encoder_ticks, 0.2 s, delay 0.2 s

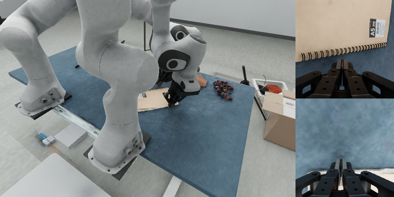R joints -2 -3 -15 -173 30 163 38, 259 -328 34, -4 18 -98, -77 62 14, 1. L joints -34 59 -19 -68 7 87 37, 386 -189 36, -52 36 -77, -54 56 63, 1. Camera -287 -534 545, 65 41 -64, 53 -85 1
2023,2015,1879,84,2384,3898,2484,1,1667,2721,1834,1278,2126,3033,2474,1

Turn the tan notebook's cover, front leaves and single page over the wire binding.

2033,2051,1881,97,2425,3914,2448,0,1638,2809,1839,1424,2139,2957,2494,0
